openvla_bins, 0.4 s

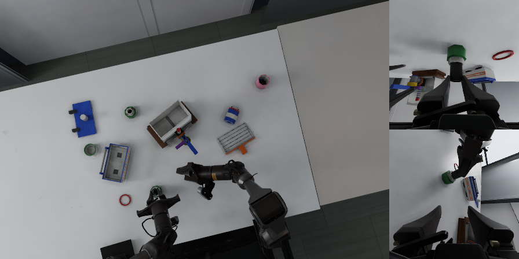R -41 175 1416, -87 9 48, -46 -49 -74, 60. L -152 244 1402, -26 -56 79, -93 36 -5, 27. Camera 1499, 0 -15 -99

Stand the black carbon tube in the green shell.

128 128 128 128 128 128 153 129 129 133 128 128 128 55
